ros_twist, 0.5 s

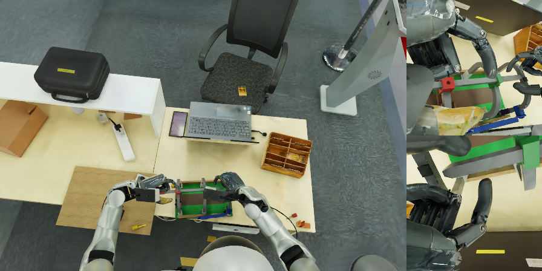R 412 -9 169, -4 50 -87, 94 32 14, 28, tips 27 109 126, 18 143 135, 2 107 74, -19 110 78, -39 109 74. L 344 157 281, -45 -77 -46, -87 49 3, 36, tips 55 -109 117, 59 -152 129, 28 -105 68, 7 -114 72, -12 -119 68. Camera 74 43 1320, 46 1 -89, 5 -100 1

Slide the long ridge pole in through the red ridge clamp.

right_twist: {linear: {x: -0.001, y: 0.002, z: -0.004}, angular: {x: 0.00, y: 0.00, z: 0.00}}
right_gripper: {position: 0.025}
right_thumb: {thumb_x: 0.000, thumb_y: 0.000, thumb_z: 0.000}
right_index: {index_x: 0.000, index_y: 0.000, index_z: 0.000}
right_middle: {middle_x: 0.000, middle_y: 0.000, middle_z: 0.000}
right_ring: {ring_x: 0.000, ring_y: 0.000, ring_z: 0.000}
right_little: {little_x: 0.000, little_y: 0.000, little_z: 0.000}
left_twist: {linear: {x: 0.000, y: 0.000, z: 0.000}, angular: {x: 0.00, y: 0.00, z: 0.00}}
left_gripper: {position: 0.040}
left_thumb: {thumb_x: 0.000, thumb_y: 0.000, thumb_z: 0.000}
left_index: {index_x: 0.000, index_y: 0.000, index_z: 0.000}
left_middle: {middle_x: 0.000, middle_y: 0.000, middle_z: 0.000}
left_ring: {ring_x: 0.000, ring_y: 0.000, ring_z: 0.000}
left_little: {little_x: 0.000, little_y: 0.000, little_z: 0.000}
